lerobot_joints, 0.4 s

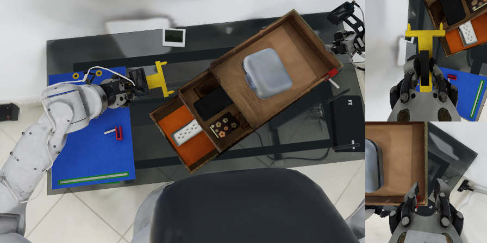R joints 17 -43 -55 -37 20 -44 30, 570 -511 191, 41 23 -88, 48 -88 0, 39. L joints -135 40 131 -108 52 -42 -44, 470 134 263, 41 -56 -72, -91 -14 -40, 17. Camera 185 28 1056, 20 -2 -98, -11 -99 0
{"right_j1.pos": 16.9, "right_j2.pos": -42.9, "right_j3.pos": -54.6, "right_j4.pos": -37.2, "right_j5.pos": 19.5, "right_j6.pos": -44.2, "right_j7.pos": 30.2, "right_grip.pos": 32, "left_j1.pos": -134.8, "left_j2.pos": 40.5, "left_j3.pos": 130.7, "left_j4.pos": -107.6, "left_j5.pos": 51.6, "left_j6.pos": -41.7, "left_j7.pos": -44.5, "left_grip.pos": 14}

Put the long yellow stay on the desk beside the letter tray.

{"right_j1.pos": 16.9, "right_j2.pos": -42.9, "right_j3.pos": -54.6, "right_j4.pos": -37.2, "right_j5.pos": 19.5, "right_j6.pos": -44.2, "right_j7.pos": 30.2, "right_grip.pos": 34, "left_j1.pos": -136.8, "left_j2.pos": 53.4, "left_j3.pos": 137.0, "left_j4.pos": -119.3, "left_j5.pos": 46.1, "left_j6.pos": -25.2, "left_j7.pos": -65.7, "left_grip.pos": 0}
